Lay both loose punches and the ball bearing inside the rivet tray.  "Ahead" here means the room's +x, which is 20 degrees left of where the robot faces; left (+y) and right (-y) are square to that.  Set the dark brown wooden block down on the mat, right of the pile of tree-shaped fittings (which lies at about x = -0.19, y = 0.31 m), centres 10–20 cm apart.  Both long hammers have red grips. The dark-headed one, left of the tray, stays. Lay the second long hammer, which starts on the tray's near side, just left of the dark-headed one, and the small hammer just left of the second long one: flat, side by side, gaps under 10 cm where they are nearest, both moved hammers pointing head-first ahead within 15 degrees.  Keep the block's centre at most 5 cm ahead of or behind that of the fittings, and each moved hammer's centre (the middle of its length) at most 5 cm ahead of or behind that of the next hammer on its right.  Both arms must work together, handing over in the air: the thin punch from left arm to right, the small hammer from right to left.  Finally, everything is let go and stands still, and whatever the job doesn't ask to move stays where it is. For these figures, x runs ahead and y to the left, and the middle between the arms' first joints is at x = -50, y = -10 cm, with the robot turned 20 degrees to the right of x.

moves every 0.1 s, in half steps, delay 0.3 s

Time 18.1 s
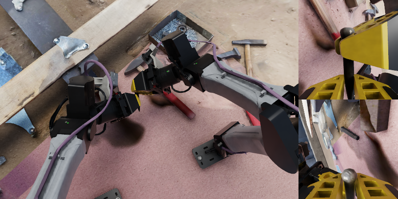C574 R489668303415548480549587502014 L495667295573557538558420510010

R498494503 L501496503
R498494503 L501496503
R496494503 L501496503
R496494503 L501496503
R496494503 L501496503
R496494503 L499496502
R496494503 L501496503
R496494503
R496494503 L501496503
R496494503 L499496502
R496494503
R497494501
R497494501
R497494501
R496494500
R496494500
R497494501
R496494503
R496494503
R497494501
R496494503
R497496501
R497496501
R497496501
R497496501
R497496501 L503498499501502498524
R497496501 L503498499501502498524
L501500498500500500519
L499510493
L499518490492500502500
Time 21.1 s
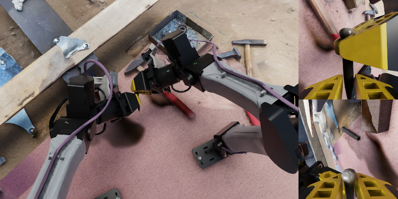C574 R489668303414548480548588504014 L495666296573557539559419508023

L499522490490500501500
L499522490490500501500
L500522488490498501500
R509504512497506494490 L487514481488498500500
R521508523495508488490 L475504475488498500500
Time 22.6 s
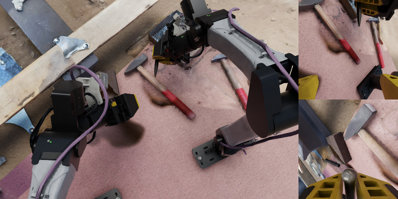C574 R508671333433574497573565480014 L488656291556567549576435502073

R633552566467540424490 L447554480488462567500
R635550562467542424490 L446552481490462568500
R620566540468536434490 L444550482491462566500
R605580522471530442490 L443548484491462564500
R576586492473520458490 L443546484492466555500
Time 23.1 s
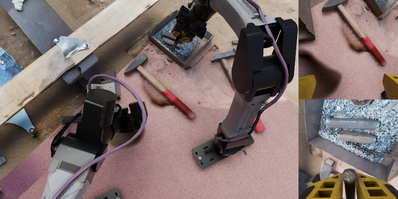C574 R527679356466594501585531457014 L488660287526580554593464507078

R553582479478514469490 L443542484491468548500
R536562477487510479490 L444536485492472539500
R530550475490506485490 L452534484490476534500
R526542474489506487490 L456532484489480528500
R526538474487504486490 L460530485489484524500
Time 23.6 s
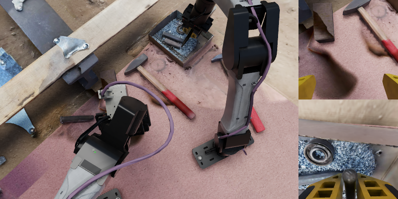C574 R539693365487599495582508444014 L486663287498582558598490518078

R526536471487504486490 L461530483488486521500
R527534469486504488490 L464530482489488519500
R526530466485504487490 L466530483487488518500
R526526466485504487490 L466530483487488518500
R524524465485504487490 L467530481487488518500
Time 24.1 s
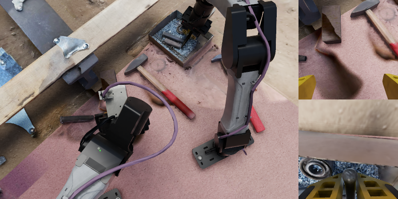C574 R539697366488599497582508444014 L485664287493581558598493521078

R524520465486504488490 L467530481487488518500
R524520465485504487490 L466530483487488518500
R525520464485504487490 L467530481487488518500
R525520464485504487490 L466530483487488518500
R525520464485504487490 L466530483487488518500
R525520464485504487490 L467530481487488518500
R525520464485504487490 L466530483487488518500
R525520464485504487490 L466530483487488518500
R525520464485504487490 L469530482487490518500
R523520467486504488490 L469530482487490518500
R519514474489504491490 L468530484487488518500
R513508482491502495490 L468530484487488518500
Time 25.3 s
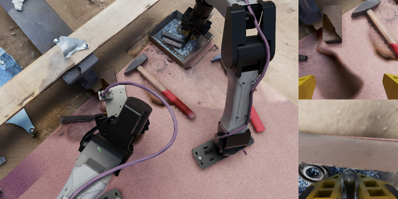C574 R540698365489599496582507443014 L485664287493581558597494522078

R513508482491502495490 L468530484487490518500
R513508482491502495490 L467530481487490518500
R513508482491502495490 L467530481487490518500
R513508482491502495490 L467530481487490518500
R513508482491502495490 L467530481487490518500
R513508482491502495490 L467530481487490518500
R513508482491500495490 L470528483488490516500
R513508482491500495490 L477524487490492513500
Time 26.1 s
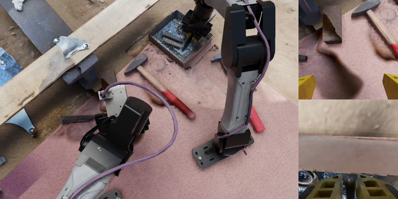C574 R541699364491599495581504442014 L484664287492581558597494522078

R512508484491500495490 L485516489493494508500
R510508483491500495490 L491512492497496505500
R509508484493500496490 L492510493
R509508484493500496490 L494510494
R509508484493500496490 L494510494
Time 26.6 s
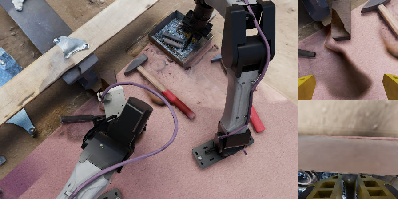C574 R541699364491599494581504442014 L482666286485583554597501525078

R509508484493500496514 L490524506
R509508484493500496513 L487536515
R509508484493500496511 L480566544
R508508486493500496500 L472588567
R508492486493500496500 L471596580
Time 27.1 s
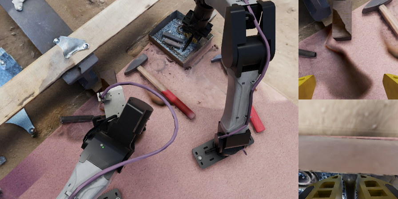C574 R541699364492599494581503442025 L481667286484582554596501526078

R508476486493500496500 L477588586502508497500
R506440490 L488564578506510494500
R498404499 L494548568508512493500
R508382491508486502529 L500532548508510493500
R518374480514474503529 L504524534507510495500
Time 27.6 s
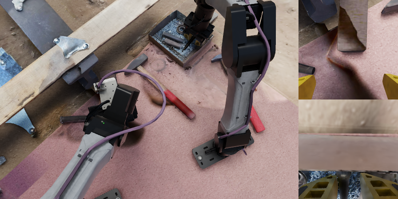C574 R543699361494599490581499441026 L473683297479584549595506530078

R536390456525452505515 L505516519505508496500
R549412441532434504500 L504514509502506497500
R560444430535420503500 L502512501499504497500
R560458447544410504500 L501514498
R559466460548404504500 L499516497
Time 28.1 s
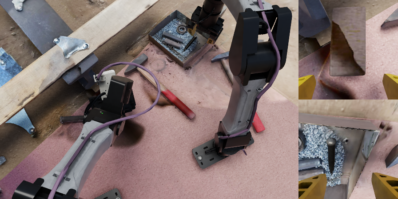C574 R549684354497599490587498450054 L473687305482583553596503528078

R558466466553402504500 L499516497
R553470475553404504500 L499514497
R548474479551406503500 L499514497
R533498498546416503500 L499514497
R522520514542428503500 L501514498
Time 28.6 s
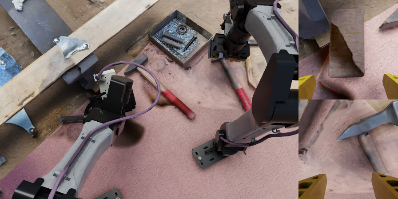C574 R564681332498600501600502493054 L473687305482582554596503528078

R504530534535446503500 L501514498
R495526550532460504500 L502514497
R491510561532474504500 L501514498
R490504559528482504500 L501514498
R489494551525488505500 L501514498
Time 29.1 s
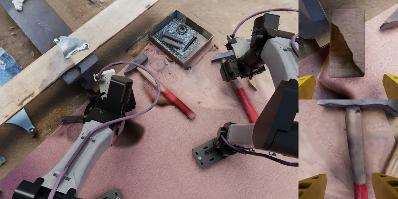C574 R573688323495599510596502529054 L473687305482582554596503528078

R489486544522490506500 L501514498
R486482541521490507500 L502514497
R487482536519490506500 L500512496
R487482536519492506500 L500510496
R488482534518492505500 L499508497
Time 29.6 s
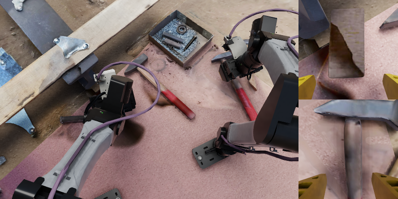C574 R573691326495599514594500535054 L473688306482583553596503527078

R486482533518492505500 L497508496
R486482533517492507500 L498508495
R486482533517492507500 L498508495
R486482533517492507500 L500508496
R486482533518492505500 L500508496
R486482533518492505500 L498508495
R490482531518494505500 L498508495
R491482527516494504500 L498508495
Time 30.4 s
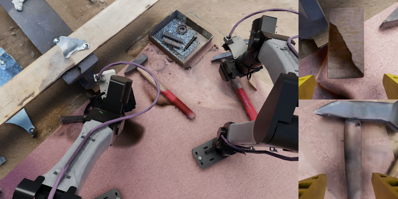C574 R573691326494599515593500536054 L473688306483583553596502527078

R490482526513494505500 L500508496
R491482525513494505500 L500506496
R491482525514494503500 L499506497
R491484525514494503500 L499504497
R491484525514494503500 L499504497
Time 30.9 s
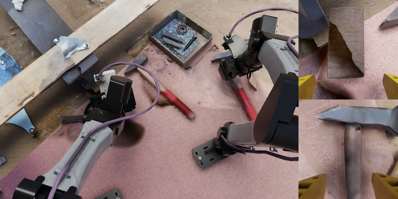C574 R573691327493598516593500536054 L473688305483583553596502527078

R491484525514494503500 L499504497
R491484525514494503500 L499506497
R492484523514494503500 L499506497
R493484521511496504500 L499504497
R496486516508498502500 L499504497
R495486513508498502500 L499504497
R498488512506498501500 L499504497
R498488512506498501500 L499504497
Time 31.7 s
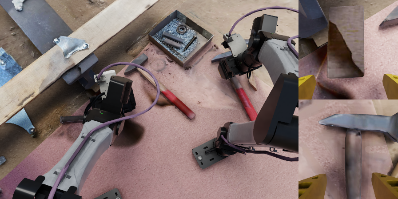C574 R572691329492598519593501538054 L473689305483583553596502527078

R498488512507498499500
R498488512507498499500
R498488512507498499500
R500488512507500499500
R501500519507500499500
R503514527506500501500
R503534527 L493510508500502500500
R501554523 L489520515500504500500
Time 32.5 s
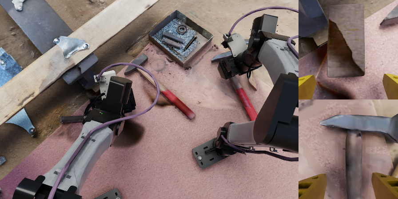C574 R572690329491598519593501538054 L473689305483583553596502526078

R499548518504500500486 L487536523
R499536518507500499486 L490544526
R500520521507500499486 L497536526503506499500
R501514519507500499494 L501524523505504498500
R499508513504500500463 L505506519506504497460
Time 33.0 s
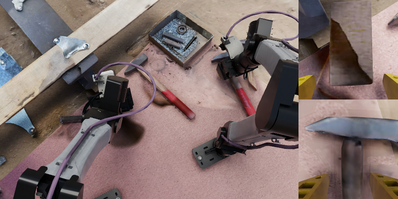C574 R572698331491598518593501538045 L471694307483584551597503526078

R498504508504500500466 L506496515506502497460
R499502506502500501478 L504494509505502498460
R499502506502500501477 L503494506503500499460
R499502506502500501477 L503494506503500499460
R498502508 L503494506503500499460
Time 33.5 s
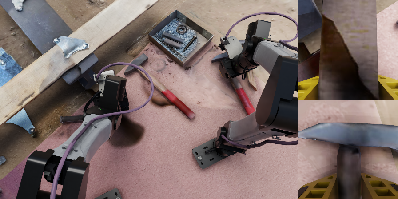C574 R573700332491598520593500538024 L470699309485584552597502524051

R498502508 L503494506
R499502506 L502494505
R499502506 L502494505
R499502506 L502494505
R499502506 L503494506
R499502506 L502494505
R499502506 L503494506
R499502506 L502494505
R499502506 L502494505
R499502506 L502494505
R499502506 L502494505
R499502506 L502494505
R499502506 L503494506
R499502506 L502494505
R499502506 L502494505
R499502506 L502494505
R499502506 L502494505
R499502506 L502494505
R499502506 L502494505
R499502506 L502496505
R499502506 L502494505
R499502506 L502494505
R499502506 L502496505
R499502506 L502496505
R499502506 L502494505
R497486510 L507480499
R494470510 L510464494
R489430515 L515430474
R484392521 L518396460
R464366530507498499490 L495390435
R448350540514498496490 L462410412
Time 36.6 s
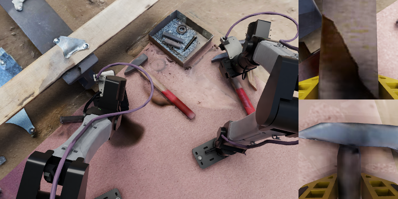C574 R572700332491598519593501538024 L470698308485584551597503524051

R408380533513494498490 L417456382495494504490
R376416520508492498490 L387498358487496507490
R354450510505492498490 L378520349483500506490
R349462511505494498490 L386518356486506504490
R350462519510498499490 L397510362489512503490
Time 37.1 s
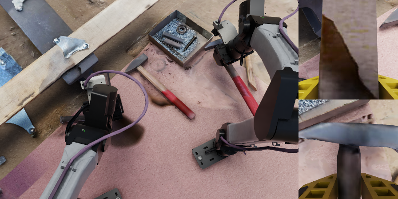C574 R557682336489598518589501546024 L462679293485581557596499527051

R351462524513500501490 L404512365490516501490
R349460511515500502490 L414516367488522500490
R348458501517500503490 L427520369489528496490
R349458486519498504490 L438520378491536495490
R352460474516498504490 L444512391497542494490
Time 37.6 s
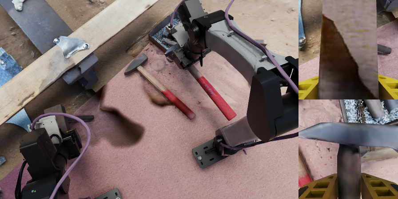C574 R528683332488599511582503558024 L435678269476581554593502538051

R359460457516498504490 L455514424505546496490
R362460448515498506490 L458520449512544502490
R367460439515498506490 L483542481515540506490
R372460435515498506490 L493550501515532511490
R387480448515500506490 L500544516515522511490
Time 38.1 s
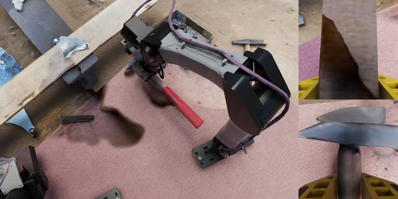C574 R495683319488599510573502568024 L414686239484587546593498537051

R402498461515502506490 L508540518513514505490
R436526487516506509490 L506524517512508502490
R456544509517510510490 L505514516512506502490
R471536527518510513490 L509510517512504500490
R478530531517510510490 L515510518512504495490
